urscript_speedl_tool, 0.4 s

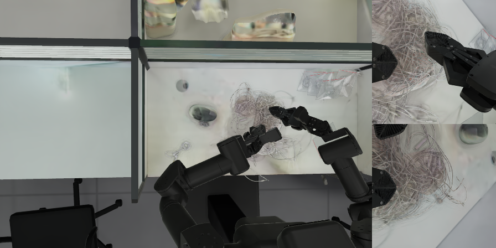R 465 1119 48, -54 77 33, 52 -1 86, 0. L 417 1122 -39, 55 77 33, 51 0 -86, 0. Camera 1162, 6 100 -2, 100 -6 0

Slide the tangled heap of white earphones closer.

speedl(in_tool([-0.071, -0.061, -0.048, 0.04, -0.01, -0.04]), a=5) # right
rq_move(255) # right
speedl(in_tool([-0.025, 0.048, -0.020, -0.06, 0.00, 0.06]), a=5) # left
rq_move(255) # left
